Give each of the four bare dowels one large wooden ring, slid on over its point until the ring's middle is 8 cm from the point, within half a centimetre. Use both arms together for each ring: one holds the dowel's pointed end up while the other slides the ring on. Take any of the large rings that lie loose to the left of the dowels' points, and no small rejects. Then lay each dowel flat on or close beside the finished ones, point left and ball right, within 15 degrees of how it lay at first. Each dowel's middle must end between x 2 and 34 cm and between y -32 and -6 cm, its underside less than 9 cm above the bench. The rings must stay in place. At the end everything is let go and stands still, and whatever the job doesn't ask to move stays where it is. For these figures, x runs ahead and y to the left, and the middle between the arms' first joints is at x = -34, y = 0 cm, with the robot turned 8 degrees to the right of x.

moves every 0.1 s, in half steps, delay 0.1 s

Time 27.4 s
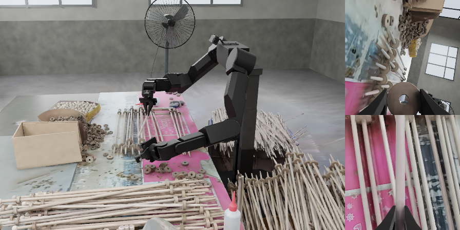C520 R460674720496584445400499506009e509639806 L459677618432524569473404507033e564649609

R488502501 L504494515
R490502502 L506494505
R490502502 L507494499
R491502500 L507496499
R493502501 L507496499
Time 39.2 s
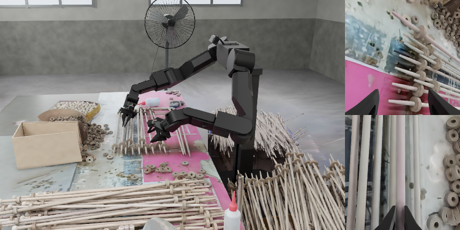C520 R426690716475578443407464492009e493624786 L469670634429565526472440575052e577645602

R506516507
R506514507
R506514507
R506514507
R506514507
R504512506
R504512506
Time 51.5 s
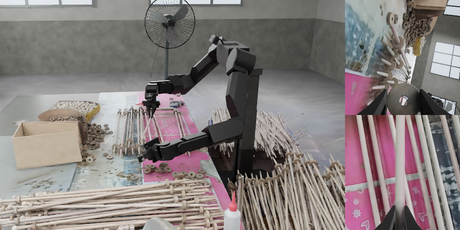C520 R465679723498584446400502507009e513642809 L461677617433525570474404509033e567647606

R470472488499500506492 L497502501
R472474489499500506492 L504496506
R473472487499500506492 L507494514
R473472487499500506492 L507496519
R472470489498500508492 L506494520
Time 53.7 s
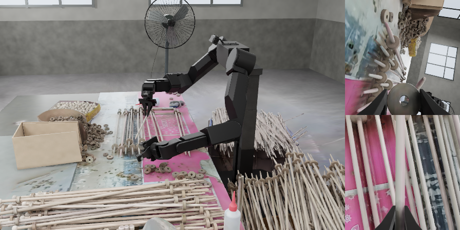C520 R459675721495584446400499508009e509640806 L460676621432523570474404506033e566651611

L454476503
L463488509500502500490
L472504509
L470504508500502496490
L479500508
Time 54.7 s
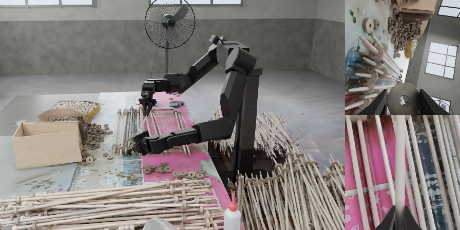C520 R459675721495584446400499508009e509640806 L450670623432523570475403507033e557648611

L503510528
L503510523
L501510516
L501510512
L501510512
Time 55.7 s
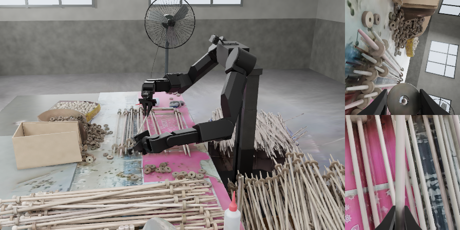C520 R459675721495584446400499508009e509640806 L450671627433523571475404508033e558650612

hold
L501502507
L503502512
L504502515
L501500516
L501498516
L502498514
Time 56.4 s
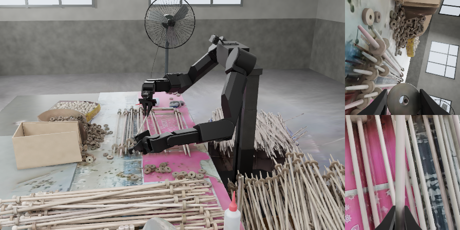C520 R459675721495584446400499508009e509640806 L450672629433523570474404508033e558651613

L503500517
L501500516
L503498517
L501498516
L501500516
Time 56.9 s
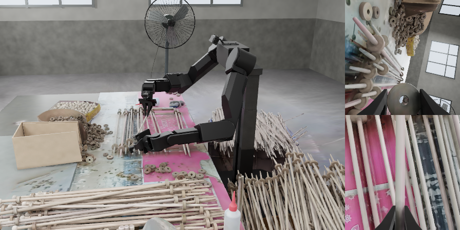C520 R459675721495584446400499508009e509640806 L451672632433523571474404508033e559652614

L501500516
L503500517
L503500517
L502498514
L501498516
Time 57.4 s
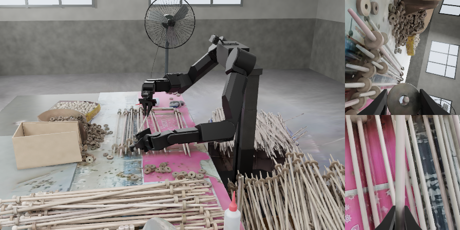C520 R459675721495584446400499508009e509640806 L451672635433523571474404508033e560653615

L501500516
L501500516
L503500517
L503500517
L502500514
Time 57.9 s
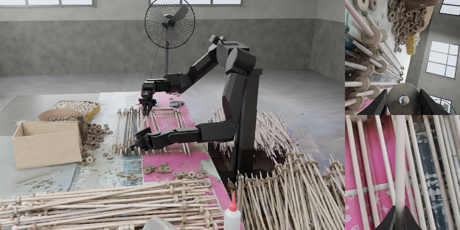C520 R459675721495584446400499508009e509640806 L451672639433523570474404508033e561654616

L501500516
L501500516
L503500517
L503500517
L503500517
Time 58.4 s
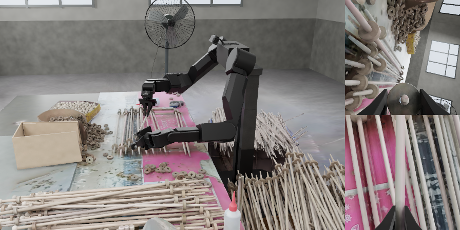C520 R459675721495584446400499508009e509640806 L452672642433523571475404508033e561655617

L502500514
L503500517
L503500517
L503500517
L501500516
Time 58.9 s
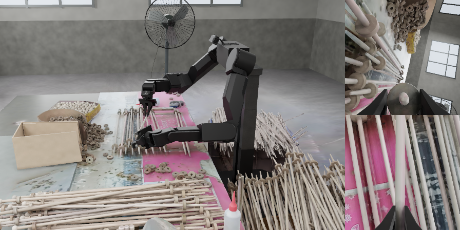C520 R459675721495584446400499508009e509640806 L452673645433523570475404508033e562657619

L501500516
L502500514
L503500517
L503500517
L503500517
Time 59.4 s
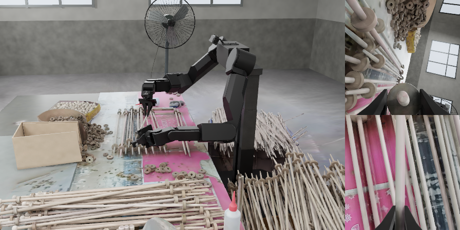C520 R460675721495584446400499508009e509640806 L452673648433523570474404508033e562658620

L501500516
L502500514
L502500510
L504500506
hold
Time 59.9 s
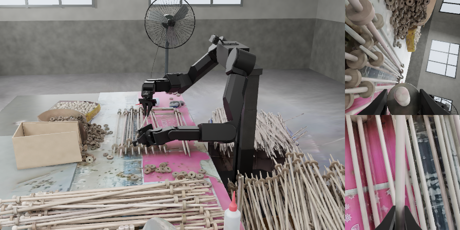C520 R460675721495584446400499508009e509640806 L453673651433523571475404508033e562658621

hold
hold
hold
L501500503
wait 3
L499500502500500500538
L499500502500500500538
L499500502500500500533
L500500500500500500512
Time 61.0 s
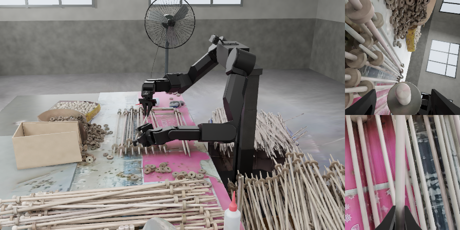C520 R459675721495584446400499508009e509640806 L453673652433523571475404508063e563659621

hold
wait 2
L516494499
L534490498
L551484490
L555476481
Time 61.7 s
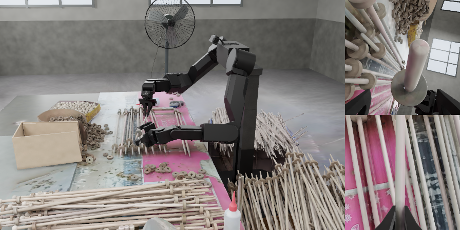C520 R459675721495584446400499508009e509640806 L457673655435524572473404507069e566659621

R494504499 L535476463486496502500
R488506501500496500492 L513482458475494502500
R477512503502494501492 L504484453467492500495
R465518504504494500492 L505484456462492500495
R458526505505492498492 L509486458459494499494
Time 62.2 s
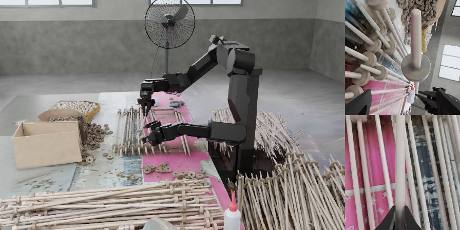C520 R457676720497583445400498503009e507638804 L463672648431536563471407521066e574658617

R449532505507492499492 L511490461460494497500
R443538509508492497492 L510490463461494499494e505474469
R443542509506490496492 L509488462461494499500e504476473
R462530511506498496492 L506490477478498499500
R474534512507502494492 L506488477478498499500
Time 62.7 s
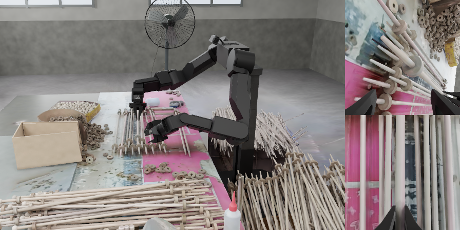C520 R446681719502584446400497491009e498630794 L465672640429556543466419548058e575652610

R484544510503496497492 L504492467472494498500
R482542509506498496492 L503486470474498499500
R490532507 L502484472478498501493
R494528508 L497482472477496503493
R499528511 L496480476479496502500
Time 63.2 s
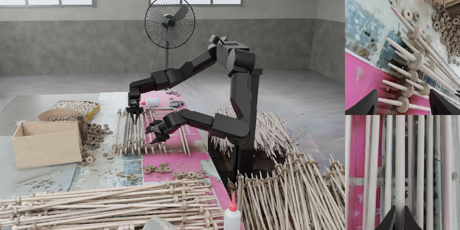C520 R442688719504585447401498489009e494626788 L468673636430565529461431561052e575649607

R500526509 L495480478484498501500
R499518506 L494480480488500503500
R499518506 L496482476488498503500
R499520506 L496484476486496502500
R498520508 L496482476484498501500
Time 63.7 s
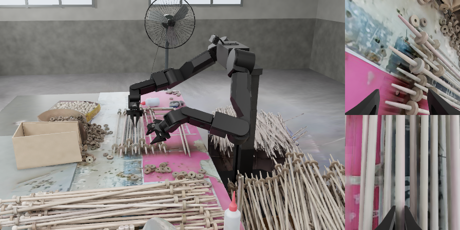C520 R442692719505585447401499489009e493626786 L468673634430568521459438567051e574647605

R499514506 L493482481488500501500
R499508506 L492480483495500502500
R498504504 L494482484
R498506504 L494484484
R498506504 L494484484
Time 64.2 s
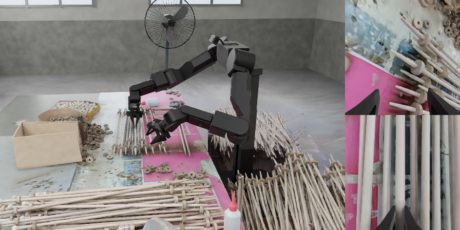C520 R442694720505585448401499489009e493626786 L468673633430570518459441570051e573646604

R500504504 L494484484
R500502504 L495486487
L497492492
L497496497
hold
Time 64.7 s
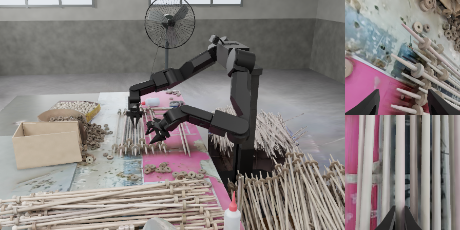C520 R442694720505585448401499489009e493625785 L468671631430569516459442570051e573645603

hold
hold
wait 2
R500502500500500500514
R500502500498500499510
R499502502500500500508
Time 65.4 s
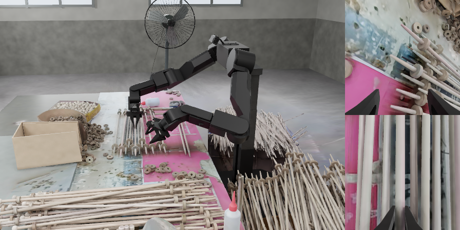C520 R442694720505585448401499489014e493625785 L468671631429569516459442570051e573645603

R499504506
R500502504
hold
R502486492 L498502490496498500500
R503470484 L495506482494498499500
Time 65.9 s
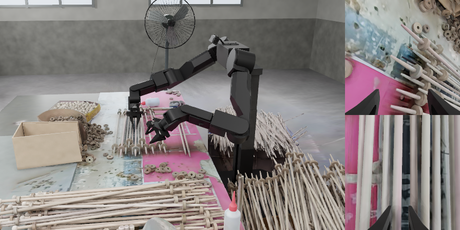C520 R442695720505586449401499489018e493626786 L467671631429569516459442570051e573644603

R515446472 L491510472487496499500
R529434465493498501500 L490520460482494496500
R531458477493498501500 L496522472489496495500
R563506498 L495522467489496495500
R586526513498500495500 L492524461485496495500
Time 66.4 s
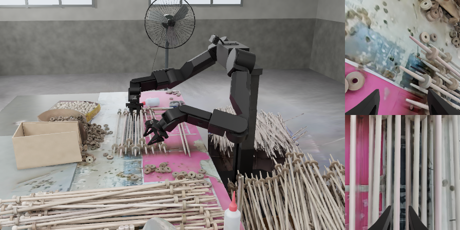C520 R443680715502586449401497490018e495627789 L466671625429570508458449575051e571642601

R598528521 L489524453480494495500
R569516508 L493520468489496495500
R567508502495496497500 L496522472489496495500
R575506508 L492524461485494495500
R599518519 L491526454483494494500
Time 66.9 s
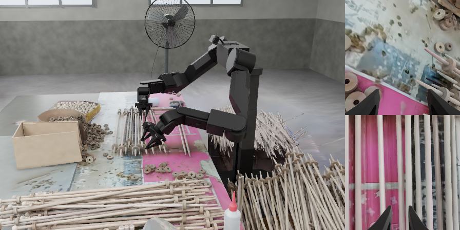C520 R457681718502586449400497491018e504637799 L463674618430571497455459579051e569640600

R574522517 L494520466486496496500
R571512509497498497505 L495522467487496494500
R576506511499502497505 L493524462485496495500
R600512517 L490524451482494496500
R576516513498496495500 L497520463487494494500
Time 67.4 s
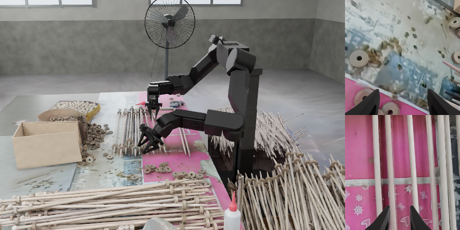C520 R472682722501587450400497492021e513643808 L460676609431571486452470583051e566638599

R571508509495496496500 L497522468489496495500
R578504512 L492520461484496497500
R600512522498500495500 L492526450481494493500
R575512515 L495522467487496494500
R572506511 L497522468489494495500e492506507
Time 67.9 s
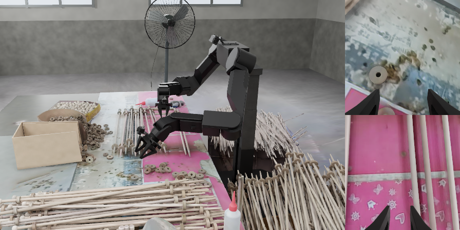C520 R486684726502587450400498492021e523647816 L458678601433570475449481584051e563636599

R577504514 L495524463484494497500
R597512523 L491532463486494496500
R572510516 L492528483491496496500
R555514514499498497505e534500527 L494536495494498495500
R546522519501500498505e534498527 L490542502494500495500
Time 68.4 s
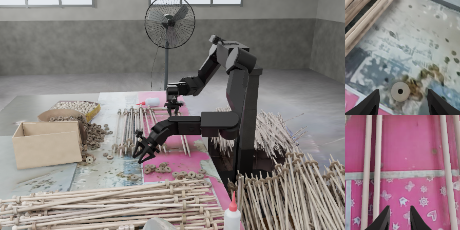C520 R499684728502586449400498492022e532649821 L456680591435566464446493584051e561636599

R558534527 L491544500494498495500
R558532518501500494500 L493538501495498497500
R546520510 L497532507
R533518511 L498530510500500496500
R524522509 L497528512500500496500
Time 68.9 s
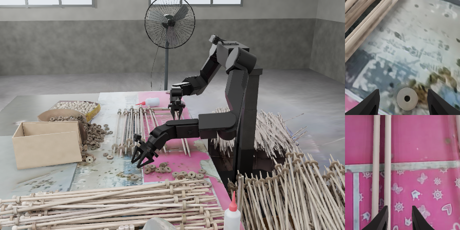C520 R504688732501586450400497493025e537649825 L455684589436565459445498583051e558637601

R523526513 L496530514499500497500
R524528515501500494500 L493528515
R519532520503502495500 L496530514499500497500
R518532519503502493500 L497528512
R519528516502502492500 L498526514
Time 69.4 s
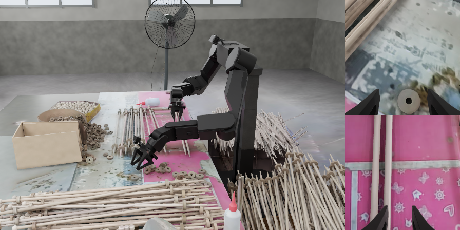C520 R504690733501586449400496492025e538649826 L454687588436564457444500583051e557638602

R518522513501502494500 L498522514
R520520514503502495500 L498520514
R518518513503502495500 L497518516
R519516511503502495500 L497518516
R519516511503502495500 L497518516
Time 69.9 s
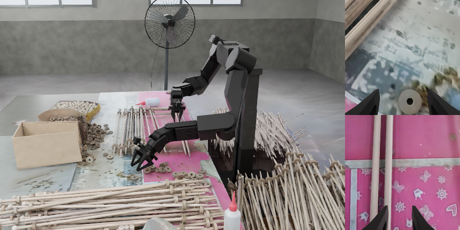C520 R504691733501586449400496492025e538649826 L454688588436564457444500583051e557638602

R519516511501502494500 L499514513
R514512509 L500506504
R505506504
hold
hold
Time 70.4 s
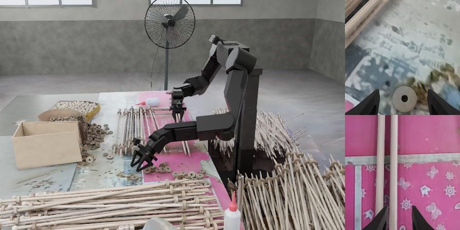C520 R506693734503586449400499493025e540649827 L454689590437565458444500583051e556639603

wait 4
R502504501 L500508500
R503506503 L498514499
R504508506 L498514499
R501508507 L498514499
R501510507 L498514499
R501510507 L498514499
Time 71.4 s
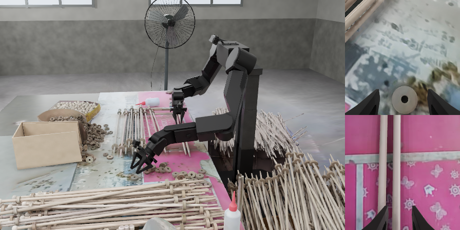C520 R507695735503586449400499492025e541649827 L454692590437565457445500583051e556640604

R503510508 L498514499
R503510508 L496514498
R502510510 L496512498
R501510507 L496512498
R498510508 L496512498
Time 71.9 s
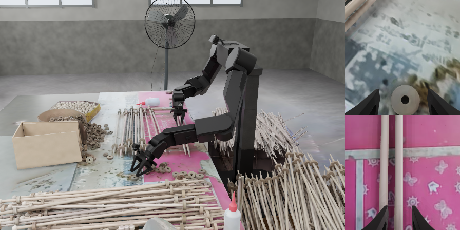C520 R508697736503586449400499492025e542650828 L453696589437565457445501583051e555641606

R498510508 L496512498
R498510508 L498512499
R498510508 L498512499
R499510506 L498512499
R498510508 L498514499
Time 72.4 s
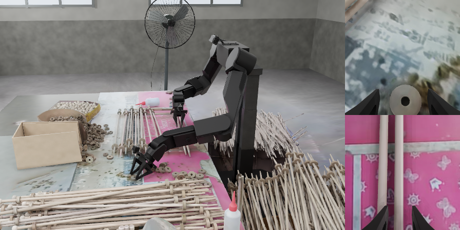C520 R508699737503586449400499492025e543650828 L453699589437564457445501583051e554643607

R498510508 L498514499
R498510508 L497510501
R497506505
R498502504
hold
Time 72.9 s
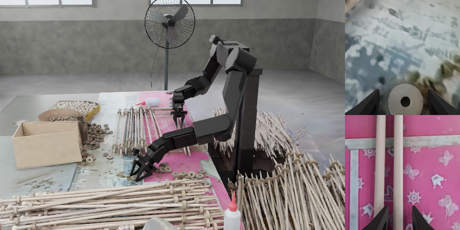C520 R508701738503586449400499493025e543650829 L453701589437564457445501583051e554643608

hold
R499500502502500501475 L500502500501500498460
R499500502502500501475 L500500500500500500460
R500500500500500500488 L501500498500498500464
R500500500500500500492 L503500499500498500467
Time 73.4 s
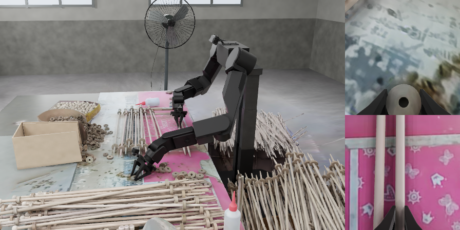C520 R508701738503586449400499493009e543649829 L453701589436564457445501583034e553643608

R500500500500500500492 L500500500500500500468
R500500500500500500492 L500500500500500500467
R500496500 L500482500506500501490
R500490500 L500466500511502501490
R500482500 L503442503520506505490
R498474499 L508422497527508508490
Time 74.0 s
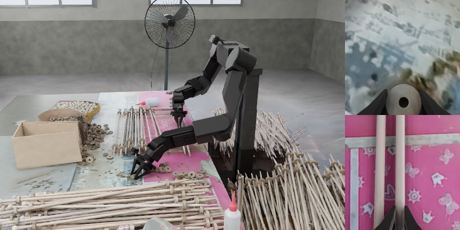C520 R508701739504586450400500493009e543649829 L452700592437569463445495583034e554642607

R498460495 L518422491529508509490
R495450491 L523436497529506509490
R484442486495498506492 L528454511532508508490
R479438484495500506492 L527458517532510508490
R463432476494502508492 L530456507530506507490
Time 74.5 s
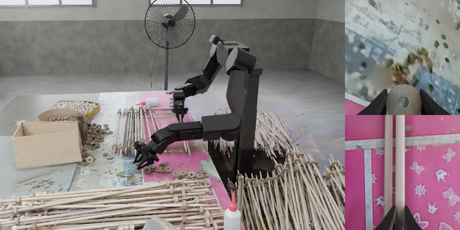C520 R511696740506587451400504494009e543648830 L456689597433573492452465580034e563639600

R447430471493502510492 L527454504532506508490
R441434466493504510492 L528458506531508510490
R442440462491504509492 L529464504530508507490e542504495
R443444456490502508492 L531470505531508505490e538508500
R438450458492504507492 L524470511533504509490
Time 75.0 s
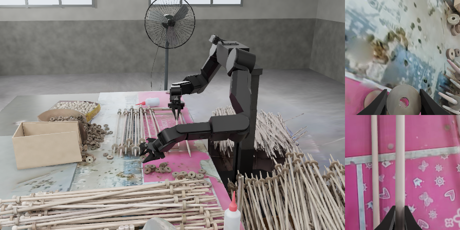C520 R503686736503586450400503498009e538647828 L462683602430568521459438567034e572639598

R433458460493504506492 L528482511531506505490
R434462461493504506492 L529488513533506504490
R435464464495506506492 L526492510533504504490
R439466461496504505492 L528500511534504503490
R437464460494504504492 L529506513537506502490
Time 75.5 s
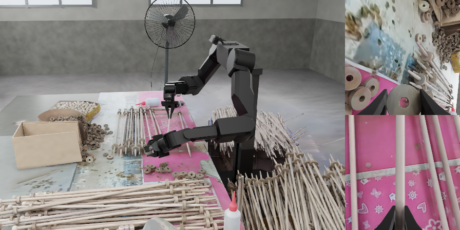C520 R492682730500585448400501503009e530648822 L468677607429553546468417545033e578641599

R435464459493504506492 L527506513536504503490
R442468462496504505492e449480472 L526506510534502503490
R446468464496502505492e450478475 L529506513535504501490
R453468469496500505492 L526506510534504503490
R459472470496502505492 L523506508530504503490e507536532
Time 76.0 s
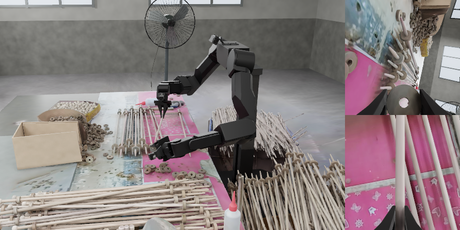C520 R482679724497585447400501508009e523646816 L474676613431531566473405516033e581646603

R472474474496500505492 L517510501518500499490e504530528
R476472480496498505492 L506508505506496501490
R477474483497498505492 L507506508
R478472481497498505492 L508500510
R481472478496498505492e473480492 L507496519
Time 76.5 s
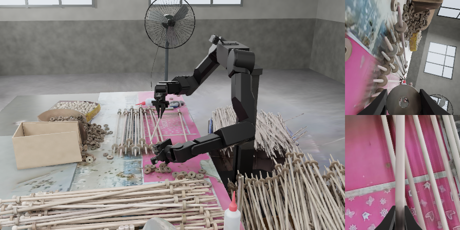C520 R479679723496584446400502509009e521646814 L476677616432522570474404505033e581651608

R481472480496498505492e472480494 L506492520e509518518
R480474486497498505492 L504492520e507518519
R478474490497498505492 L502488519
R481476489497498505492 L505492509
R481474489497498505492 L505494503
